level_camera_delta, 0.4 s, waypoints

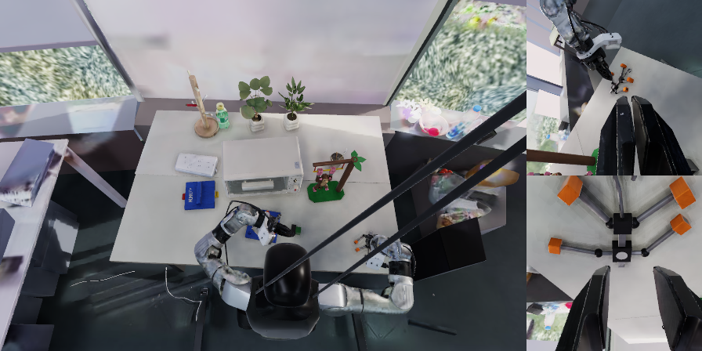R 405 1076 290, 9 94 34, -95 -2 31, 29. L 83 930 274, 90 32 -29, -42 76 -49, 0. Camera 1137, -1 88 47, 100 1 0

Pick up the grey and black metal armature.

R509544511498501499499 L484535519481478481500
